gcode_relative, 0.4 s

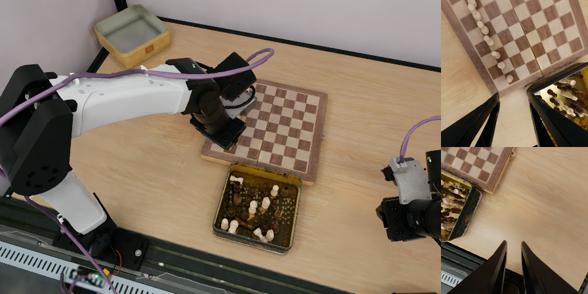R 175 -241 134, 37 17 -91, 42 -91 0, 20. L 280 101 102, 27 -17 -95, -44 -90 4, 41. Camera -119 6 725, 51 14 -85, 27 -96 0

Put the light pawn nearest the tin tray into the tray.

T1 G91 G1 X0.0 Y0.0 Z0.0 A0.0 B0.0 C0.0 S19.5
T2 G91 G1 X0.1 Y0.3 Z-0.4 A0.3 B0.1 C0.1 S42.2
